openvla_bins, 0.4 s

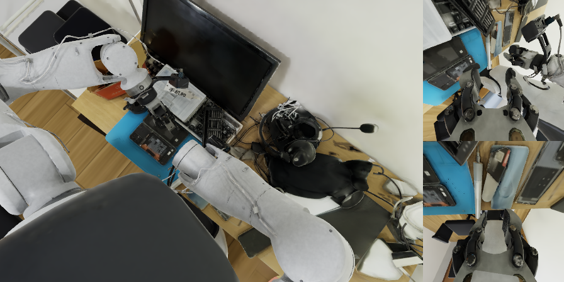R -38 124 915, -2 27 96, 77 62 -15, 35. L -120 -41 872, 46 67 58, 46 38 -80, 52. Camera 1010, 0 -21 -98

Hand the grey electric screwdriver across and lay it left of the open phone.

97 129 147 134 135 150 71 128 128 128 128 128 128 107
